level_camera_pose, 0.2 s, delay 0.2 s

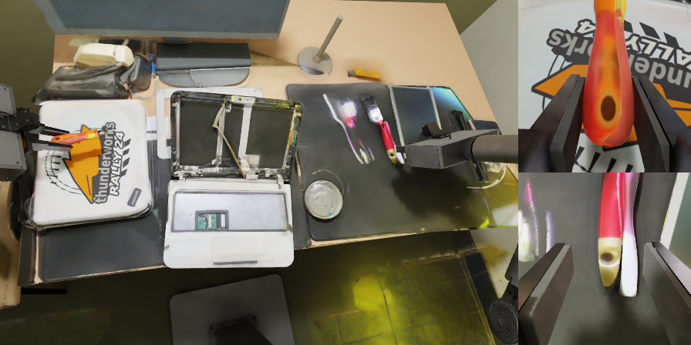R 463 580 284, -13 91 39, 95 0 32, 33. L -266 543 227, 60 77 22, 36 -1 -93, 21. Camera 652, 16 93 32, 98 -17 0
R616645321487591539595500532033 L433636307560577522536499407021

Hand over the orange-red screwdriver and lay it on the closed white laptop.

R618646322488591540596501527033 L433635307560577523536499407000
